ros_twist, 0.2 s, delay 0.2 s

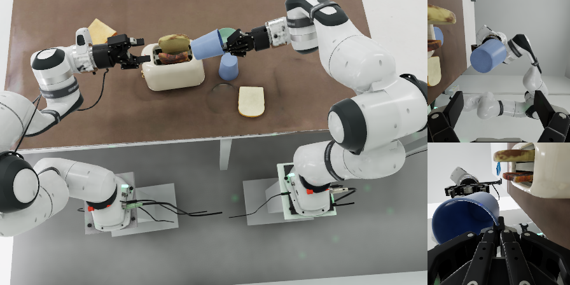R 399 -77 244, -11 98 -18, -3 -18 -98, 3. L 378 154 302, 8 -100 0, 1 0 100, 88. Camera -178 -26 1145, 27 -1 -96, -7 -100 -1

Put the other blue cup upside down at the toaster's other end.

right_twist: {linear: {x: -0.032, y: 0.117, z: 0.017}, angular: {x: 0.30, y: 0.01, z: -0.02}}
right_gripper: {position: 0.000}
left_twist: {linear: {x: 0.000, y: 0.000, z: 0.000}, angular: {x: 0.00, y: 0.00, z: 0.00}}
left_gripper: {position: 0.088}
